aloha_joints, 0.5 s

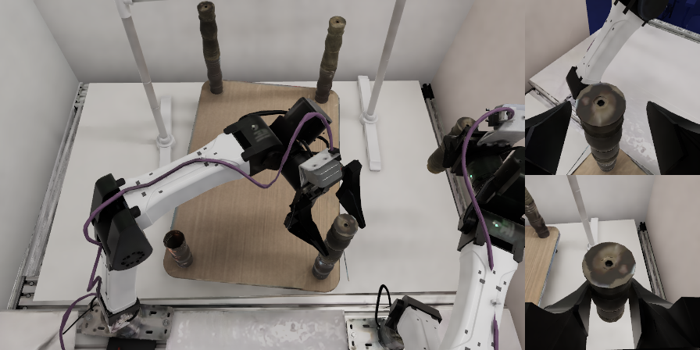R joints -27 51 52 -10 -24 -3, 320 -372 338, 99 1 -15, 0 -100 -1, 36. L joints -54 109 109 -48 84 47, 104 -130 350, -77 -63 -8, -63 77 3, 78. Camera -141 -3 961, 50 1 -87, 5 -100 1
[-0.938, 1.906, 1.899, -0.843, 1.462, 0.820, 0.87, -0.463, 0.888, 0.901, -0.173, -0.415, -0.058, 0.40]

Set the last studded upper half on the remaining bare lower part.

[-0.939, 1.901, 1.899, -0.866, 1.378, 0.842, 0.97, -0.463, 0.888, 0.901, -0.173, -0.415, -0.058, 0.00]
